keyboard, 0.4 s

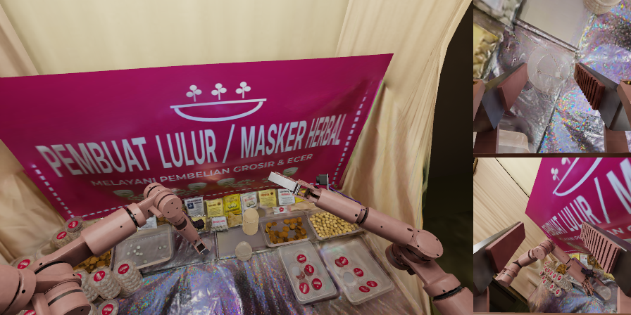R 91 379 392, -88 -13 46, 28 65 71, 68. L -124 773 436, 29 95 8, 54 -10 -84, 57. Base. Camera 833, 0 63 77, 100 0 0

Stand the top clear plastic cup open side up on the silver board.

L> a15 f11 w5 i4 e6 j4 x3
